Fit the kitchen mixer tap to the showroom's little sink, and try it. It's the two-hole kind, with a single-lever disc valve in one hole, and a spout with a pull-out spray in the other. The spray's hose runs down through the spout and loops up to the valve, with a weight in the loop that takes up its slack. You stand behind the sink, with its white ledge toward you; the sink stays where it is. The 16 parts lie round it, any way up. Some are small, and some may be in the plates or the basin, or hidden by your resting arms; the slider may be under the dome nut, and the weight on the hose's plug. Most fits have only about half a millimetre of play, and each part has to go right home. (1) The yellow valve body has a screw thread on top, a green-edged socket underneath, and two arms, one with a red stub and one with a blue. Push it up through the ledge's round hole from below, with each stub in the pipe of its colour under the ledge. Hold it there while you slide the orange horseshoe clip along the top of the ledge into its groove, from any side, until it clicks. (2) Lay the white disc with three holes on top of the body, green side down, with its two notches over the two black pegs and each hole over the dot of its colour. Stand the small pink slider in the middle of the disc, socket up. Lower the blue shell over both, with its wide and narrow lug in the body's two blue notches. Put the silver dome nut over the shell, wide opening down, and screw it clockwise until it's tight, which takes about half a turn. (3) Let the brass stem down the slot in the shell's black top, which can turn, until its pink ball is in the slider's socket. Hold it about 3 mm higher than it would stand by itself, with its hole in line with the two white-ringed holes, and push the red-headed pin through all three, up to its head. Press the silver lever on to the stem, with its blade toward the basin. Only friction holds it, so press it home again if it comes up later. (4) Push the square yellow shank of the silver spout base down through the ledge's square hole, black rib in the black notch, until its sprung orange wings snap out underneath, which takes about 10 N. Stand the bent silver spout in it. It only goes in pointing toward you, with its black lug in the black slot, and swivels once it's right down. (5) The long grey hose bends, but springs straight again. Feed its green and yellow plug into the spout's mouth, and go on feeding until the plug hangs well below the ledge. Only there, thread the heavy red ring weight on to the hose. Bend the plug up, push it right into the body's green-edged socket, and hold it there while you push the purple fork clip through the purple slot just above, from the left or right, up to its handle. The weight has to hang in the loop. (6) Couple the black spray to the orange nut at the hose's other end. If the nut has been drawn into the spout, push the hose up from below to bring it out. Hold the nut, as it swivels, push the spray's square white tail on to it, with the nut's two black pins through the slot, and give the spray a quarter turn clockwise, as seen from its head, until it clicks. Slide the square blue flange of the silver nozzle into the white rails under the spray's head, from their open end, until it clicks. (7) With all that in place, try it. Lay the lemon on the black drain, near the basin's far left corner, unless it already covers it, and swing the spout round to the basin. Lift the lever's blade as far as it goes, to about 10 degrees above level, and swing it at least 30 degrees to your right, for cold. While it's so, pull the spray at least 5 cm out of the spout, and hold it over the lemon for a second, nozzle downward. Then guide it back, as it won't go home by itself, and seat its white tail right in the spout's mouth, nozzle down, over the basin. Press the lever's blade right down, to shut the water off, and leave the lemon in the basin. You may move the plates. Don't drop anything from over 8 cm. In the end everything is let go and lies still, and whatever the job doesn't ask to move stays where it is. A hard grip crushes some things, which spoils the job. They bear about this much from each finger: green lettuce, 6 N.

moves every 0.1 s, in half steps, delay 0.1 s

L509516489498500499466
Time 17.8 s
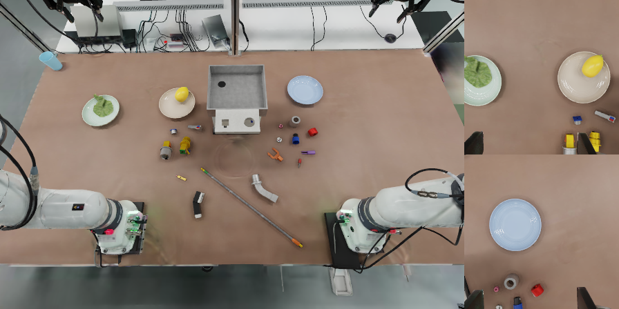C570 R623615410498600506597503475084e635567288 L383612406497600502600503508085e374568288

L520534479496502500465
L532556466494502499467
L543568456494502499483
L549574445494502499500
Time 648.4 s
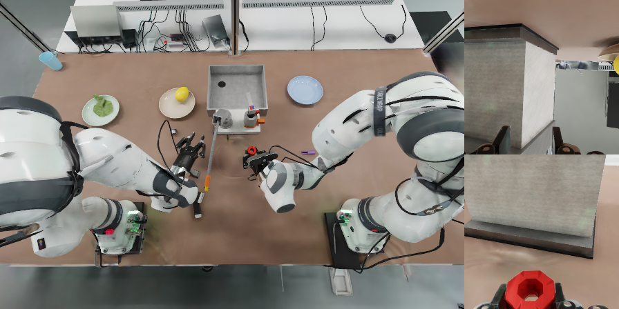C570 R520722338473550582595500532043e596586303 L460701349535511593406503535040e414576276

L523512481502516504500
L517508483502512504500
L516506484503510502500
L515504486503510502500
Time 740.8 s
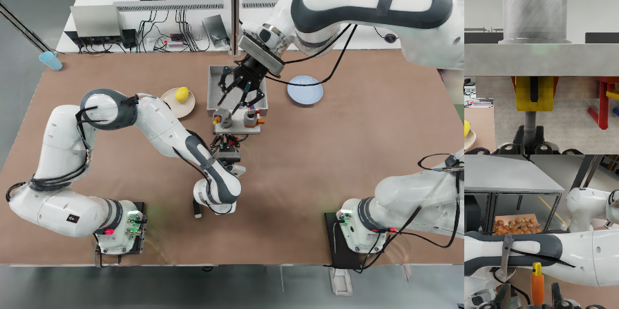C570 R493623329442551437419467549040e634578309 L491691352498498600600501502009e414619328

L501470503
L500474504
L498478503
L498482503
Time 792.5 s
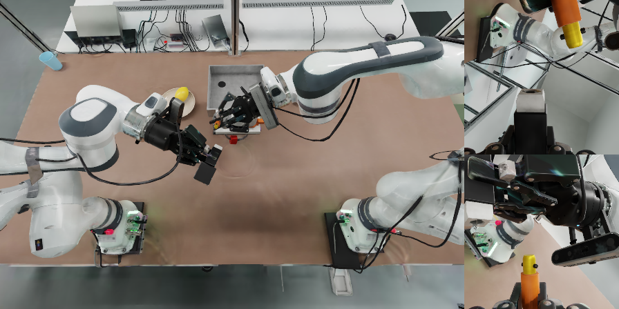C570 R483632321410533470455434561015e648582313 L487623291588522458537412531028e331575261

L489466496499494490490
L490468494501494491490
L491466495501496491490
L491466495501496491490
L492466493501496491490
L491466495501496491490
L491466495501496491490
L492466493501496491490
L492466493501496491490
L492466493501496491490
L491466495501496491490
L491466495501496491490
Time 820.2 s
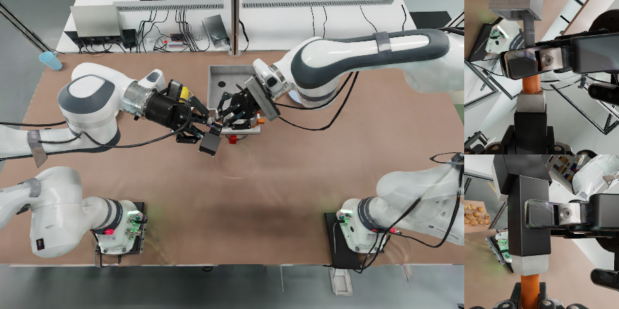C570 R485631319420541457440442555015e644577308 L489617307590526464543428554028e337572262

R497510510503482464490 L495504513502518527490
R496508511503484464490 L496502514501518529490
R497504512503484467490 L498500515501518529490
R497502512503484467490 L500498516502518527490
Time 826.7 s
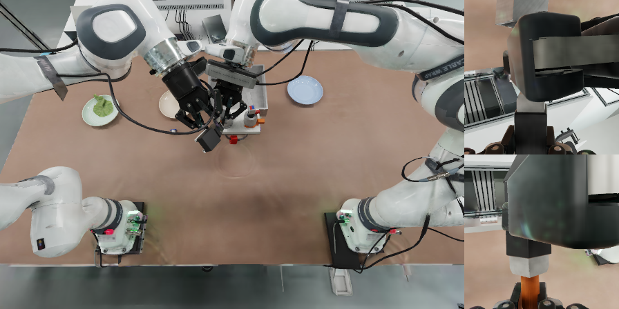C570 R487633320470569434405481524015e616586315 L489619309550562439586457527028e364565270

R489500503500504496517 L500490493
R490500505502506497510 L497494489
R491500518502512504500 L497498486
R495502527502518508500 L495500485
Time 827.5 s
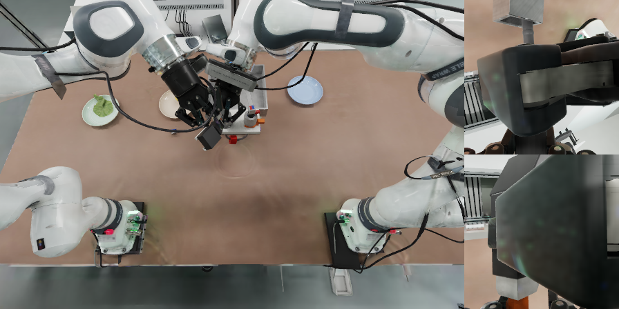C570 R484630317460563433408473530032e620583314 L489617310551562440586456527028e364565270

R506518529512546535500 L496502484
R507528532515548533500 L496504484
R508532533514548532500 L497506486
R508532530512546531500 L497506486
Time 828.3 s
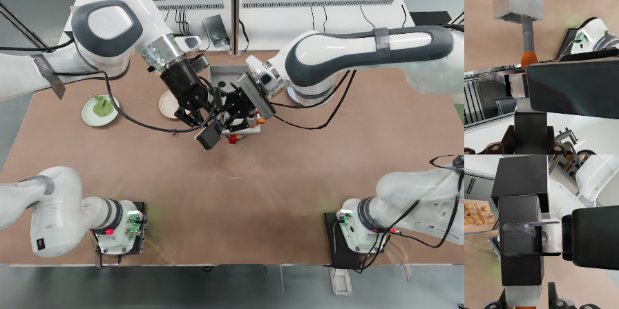C570 R481629317419542458441441555032e641575304 L489616309551562440586456527028e364565270

R517520534500520516500 L498506487
R517520534500518512500 L498506487
R515522533500514507500 L497504489
R515524530501512503500 L497502493
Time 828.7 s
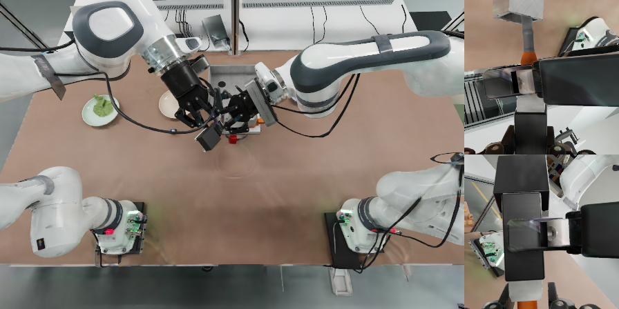C570 R482628318413534464450437559032e645578309 L489617308550562440586456527028e364565270

R513528529503510499500 L496502495
R510528529504510498500 L498500496
R510530529504510498500
R509530528505510496500
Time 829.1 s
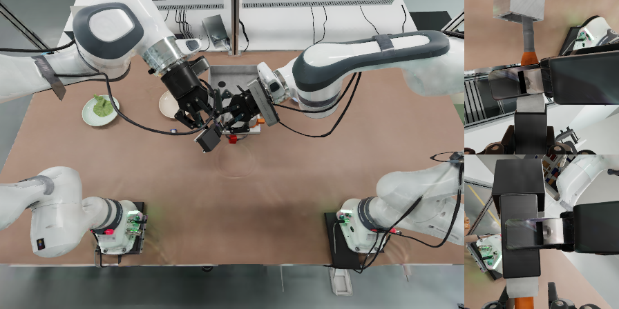C570 R482627318413532463452436560032e647580311 L489617308550562439586457527028e364565270

R510532529505510496500
R510532529505510496500
R510532529505510496500
R510532529505510496500
R510532529505510496500
R510530527504510498500
R508524521502506497500
R506514513
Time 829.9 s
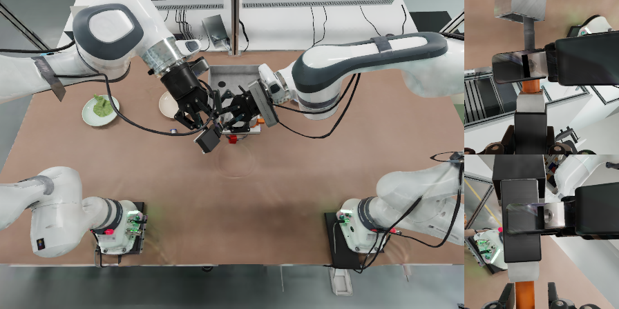C570 R482630320412533467453436561032e647580311 L489617307550562439586457527028e363565270

R502506508
R501504505
R501504505
R501504505
R501504505
R501504505
R501504505
R501504505
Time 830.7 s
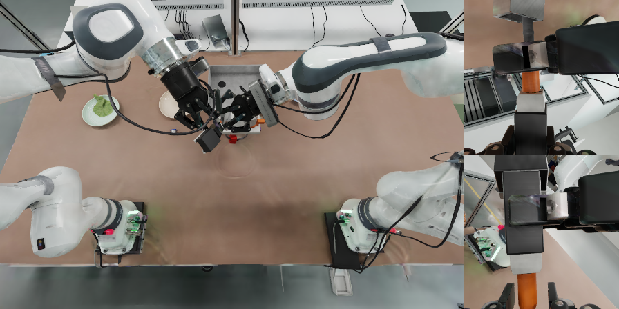C570 R483631321411533467454436561032e647580311 L489617308550561439586457527028e363565270

R501504503
R499504502
R500504500
R498504499
R500502496
R502500492
R503496490
R505494487
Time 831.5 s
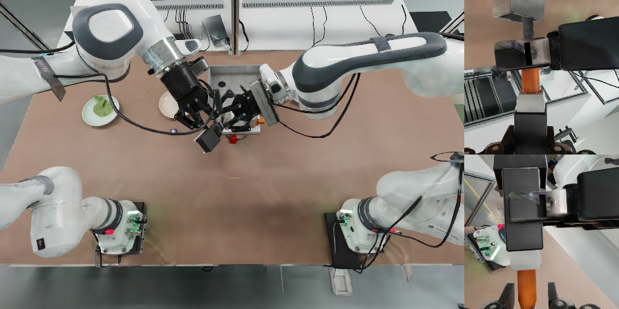C570 R483631322411533468454436561032e647580311 L489617308550561439586457527028e363565270

R505492487
R505494487
R503498490e505500499
R501500494e503500499
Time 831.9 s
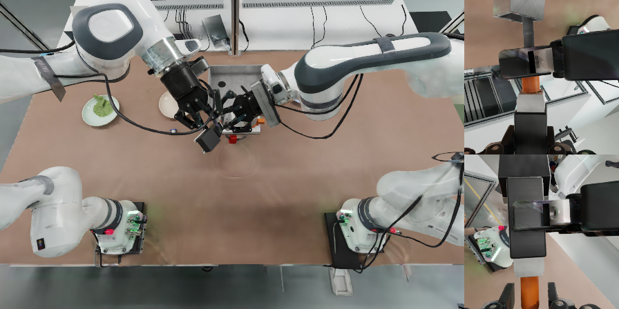C570 R484630320411533467454436561032e648579310 L489617308550561439586456527028e363565270

R500500496
hold
hold
hold
hold
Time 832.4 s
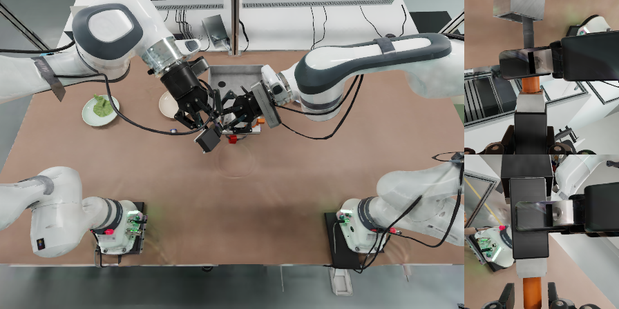C570 R484630320411533468454436561032e648579310 L489617308550561439586456527028e363565270

hold
hold
hold
hold
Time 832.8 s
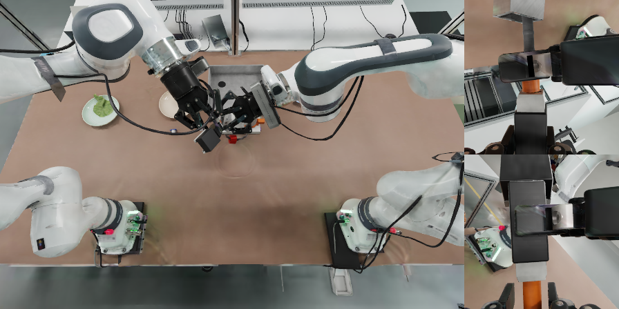C570 R484630320411534468454436561032e648579310 L489617308550561439586456527028e363565270

hold
hold
R502500501500500500468
R500498500500500500468
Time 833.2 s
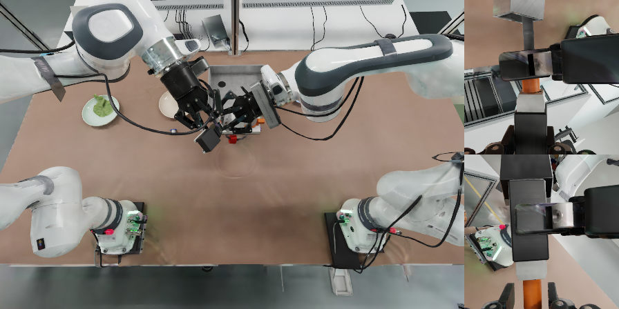C570 R484630320412534468453436561032e648579310 L489617308550561439586456527028e363565270

R500498500500500500468
R501498498500500500483
R501500498500500500485
R501500498500500500485
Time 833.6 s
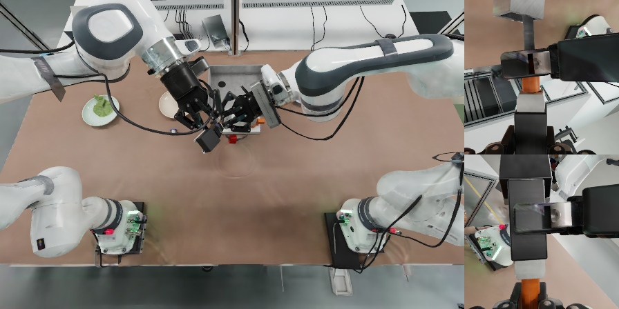C570 R484630320412534468453436561015e648579310 L489617307550561439586456527028e363565270

R501500498500500500485
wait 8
R499502497499496497490
R499502497498490492490
R502502497498486487490
R501504498499484483490 L498502503
R497506501500486484490 L497504505
R496506502502488485490 L494506506
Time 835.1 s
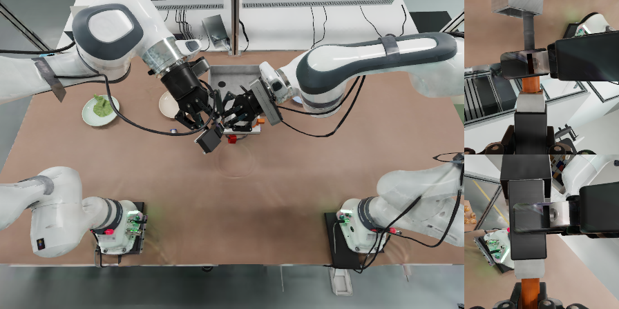C570 R485629319414536464449439560015e648578308 L489616307551561439586456527028e363565270

R495506504504492489490 L494506506
R495506504503494490490 L494506506
R493506503504496493490 L494506506
R495506501503496495490 L495506504
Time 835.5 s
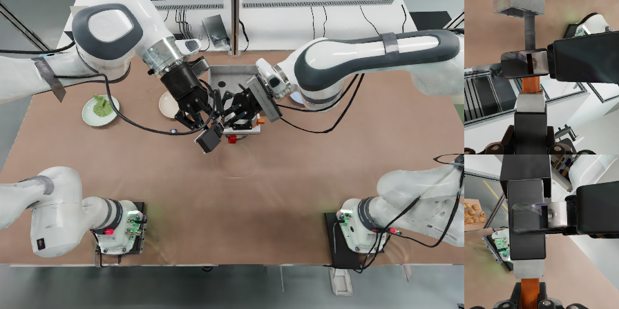C570 R485630319417540461444441558015e646576305 L489616307551561439585456527028e363565270

R495506501502496497490 L495506504
R495504501502496497490 L495506504
R495504501502496497490 L495506504
R495504501502496497490 L495506504
R495504501502496497490 L495506504
R495504501502496497490 L495506504
R496504500 L496504502
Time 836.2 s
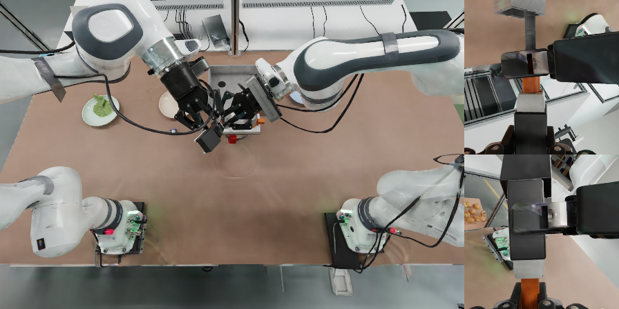C570 R485630319417541461444441558015e645576305 L489617307551561439585456527028e363565270

R496504500 L496504502
R497502498 L499502502
hold
hold
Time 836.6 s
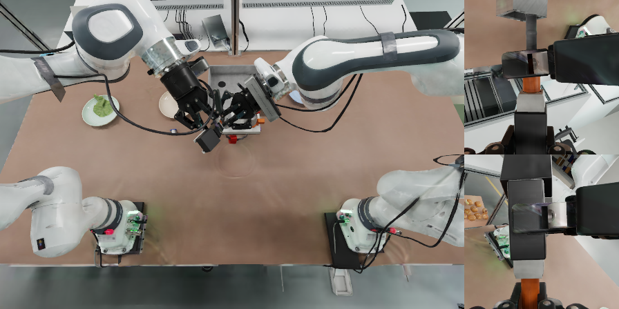C570 R485630320418542461443441557015e644575304 L489617307550561439586456527028e363565270

hold
R498502499500498500518
R498504499501500498518
R498504499501500498518
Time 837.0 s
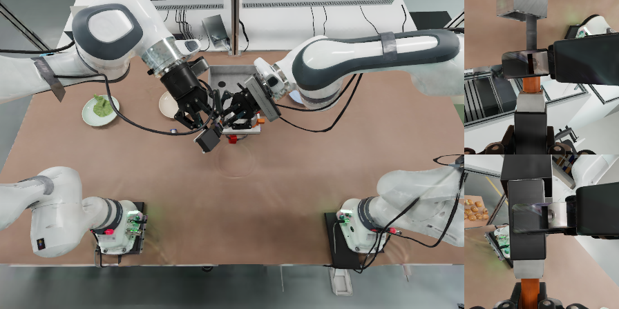C570 R485630319418542461442441557018e644575304 L489617308550562439586456527028e363565270

R497502501503502499510
R511494513 L504496493
R525486520 L505496491
R547478538501504498500 L505496491499498495490
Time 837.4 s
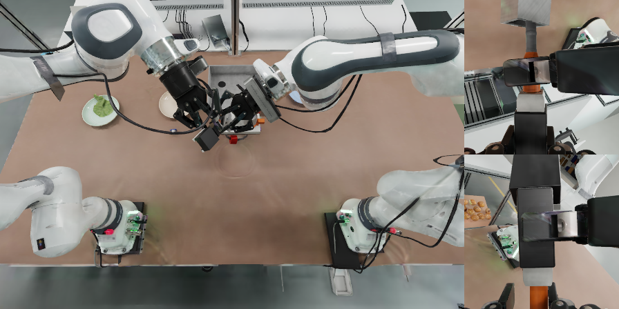C570 R485631319419543460441442556032e645574303 L488618309550562440586457527028e363565270

R565472551502504497500 L504496493498496492490
R563474550502504497500 L504496493497494489490
R556484555505506491500 L503496495496486479490
R544492552505506487500 L503494495495482474490
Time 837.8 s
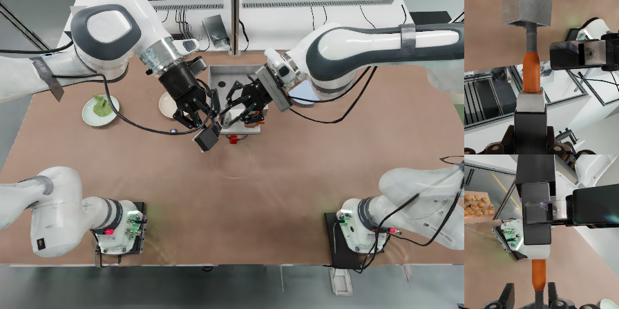C570 R494628326420546461440443556032e649574300 L488618309552562440585455528028e362565269

R531498546507506488500 L502494492494482471490
R521498547507506488500 L499492490493478468490
R513494545508506491500 L501492491493476465490
R507490539507506492500 L501492491492480470490
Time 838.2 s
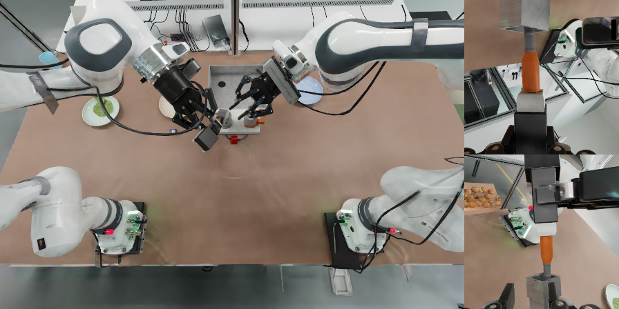C570 R500630331423552463437447556032e651573297 L488618310563554445577446535028e355566267

R503488537509506493500 L496492491493478468490
R503488534508506495500 L497492493493476465490
R500486528507504497500e496498495 L499490495494480471490
R499484525505504499500e497498498 L496492495492478470490
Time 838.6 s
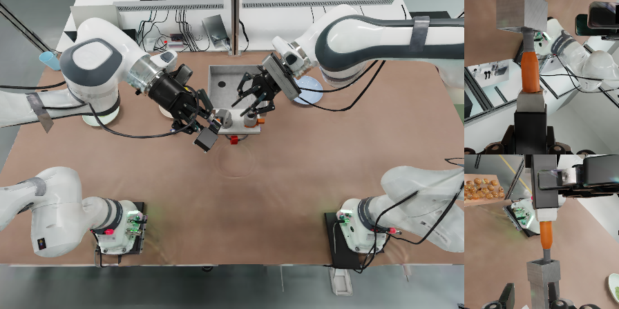C570 R502631334425557465435449556032e650571295 L487619310575543450565437543028e347568265

R500482523 L495490497493474465490
R498480522 L496490500493470461490
R498480520 L489494498493470461490
R496478519 L489494496493470461490
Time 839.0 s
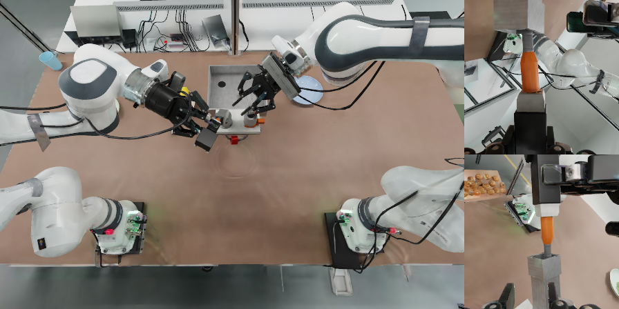C570 R502632336426559466434450556032e650571295 L487618311586529459548429551028e341570263

R495478516 L489494496492472463490
R495478516 L491492495493476468490
R495478516 L491492495495480474490
R495478516 L495490497495484481490
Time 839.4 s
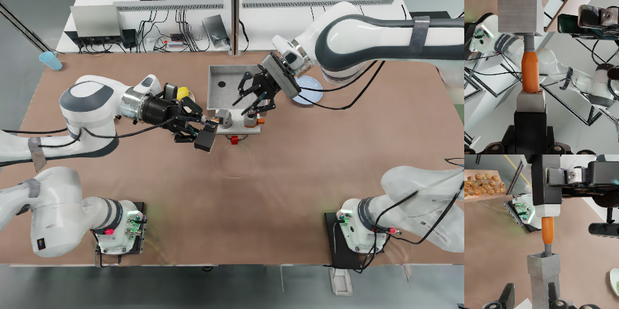C570 R502632336426559466434450556032e650571295 L486619311594513469529423557028e334573261

R495478516 L497490498496488484490
R496482514 L498488499496490488490
R498488508 L498488499496492488490
R500496504 L498488499496492491490
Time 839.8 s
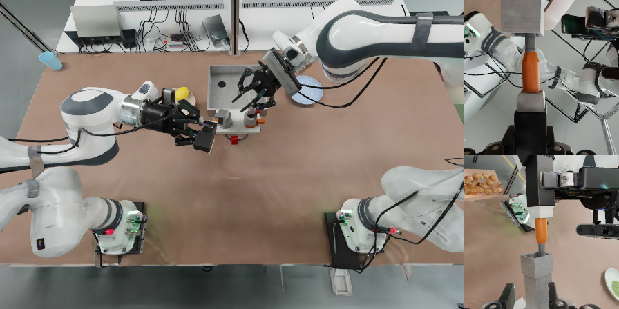C570 R502629337425558467435448556032e650571295 L485619311596506474521422559028e332575262

L499488497497494493490
L499490497497496493490
L501488498498496496490
L501488498498496496490
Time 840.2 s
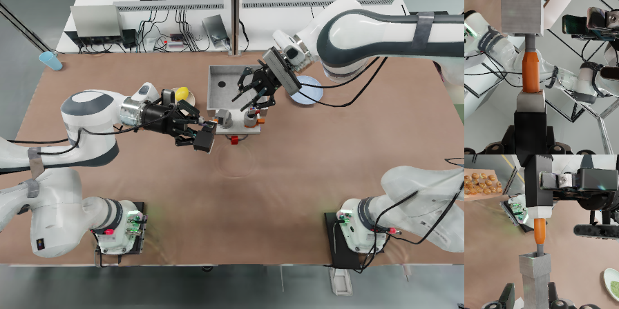C570 R502629338425558468436448556032e650571295 L485619311597505474520422559028e332575262

L501488498498496496490
L501488498498496496490
L501488498498496496490
L499490497498496496490
L498490496
L499492495
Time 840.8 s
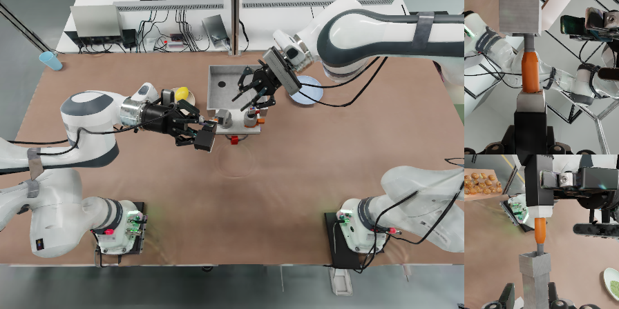C570 R502629338425558468436448556032e650571295 L485619311597504476518422560028e331575262

L498494496
L500494496
L500494496
L500494496
L500494496
L499494497
L499494497
L499496497
L499496497
L499496497
L499496497
L499496497
L499496497
hold
